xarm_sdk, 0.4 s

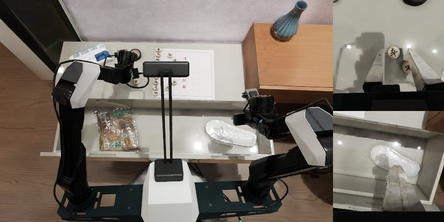R 236 -318 371, 48 4 -88, 9 -100 0, 0. L 472 172 328, 52 7 -85, 13 -99 0, 40. Camera -27 -2 1230, 32 0 -95, -4 -100 -1
right.set_servo_cartesian([235.8, -318.4, 370.8, 179.9, -28.5, 5.1])
right.set_gripper_position(0)
left.set_servo_cartesian([472.5, 172.2, 327.8, -179.8, -31.9, 7.7])
left.set_gripper_position(340)

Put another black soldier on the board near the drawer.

right.set_servo_cartesian([235.9, -318.4, 370.9, 179.9, -28.6, 5.1])
left.set_servo_cartesian([472.5, 175.1, 314.6, -179.7, -31.7, 7.7])
left.set_gripper_position(344)
